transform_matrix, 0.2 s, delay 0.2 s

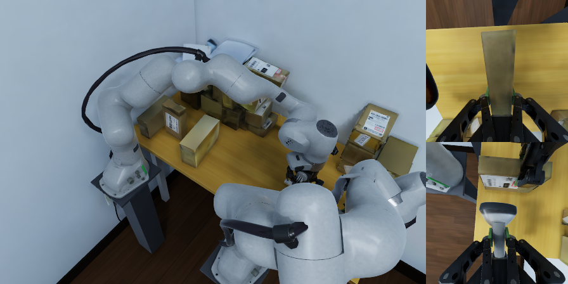R 251 -521 151, -2 36 -93, 99 12 2, 32. L 301 -345 108, -2 2 -100, 0 100 2, 49. Camera -408 -445 1113, 52 39 -76, 60 -80 0
right matrix: -0.122 0.992 -0.023 0.251 0.923 0.122 0.364 -0.521 0.364 0.023 -0.931 0.151; gripper: 0.032
left matrix: -1.000 -0.002 -0.020 0.301 -0.003 1.000 0.021 -0.345 0.019 0.021 -1.000 0.108; gripper: 0.049

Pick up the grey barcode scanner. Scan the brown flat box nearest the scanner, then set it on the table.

right matrix: -0.121 0.992 -0.023 0.251 0.923 0.121 0.364 -0.520 0.364 0.023 -0.931 0.151; gripper: 0.000
left matrix: -1.000 0.002 -0.002 0.300 0.002 1.000 0.008 -0.349 0.002 0.008 -1.000 0.086; gripper: 0.009
